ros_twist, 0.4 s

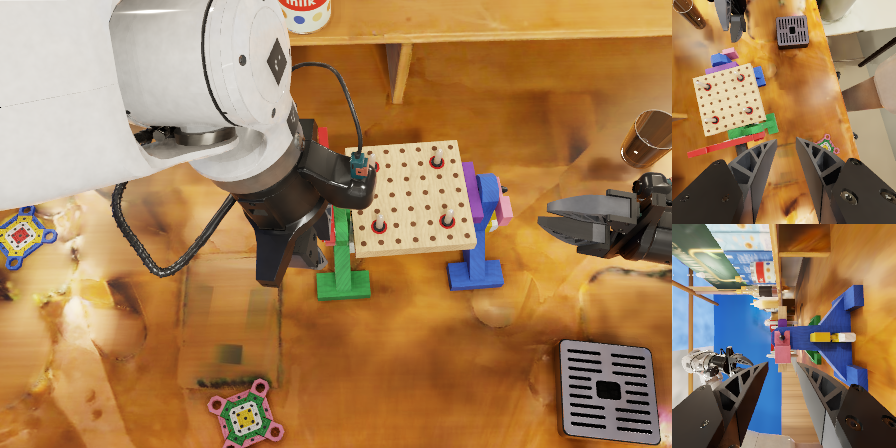R 389 -233 127, 24 97 0, 0 0 -100, 35. L 316 47 253, -6 -26 -96, -98 21 0, 32. Camera 94 39 784, 42 -1 -91, -4 -100 0

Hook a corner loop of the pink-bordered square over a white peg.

right_twist: {linear: {x: 0.000, y: 0.000, z: 0.000}, angular: {x: 0.00, y: 0.00, z: 0.00}}
right_gripper: {position: 0.036}
left_twist: {linear: {x: -0.063, y: 0.101, z: -0.006}, angular: {x: 0.03, y: -0.01, z: -0.13}}
left_gripper: {position: 0.031}
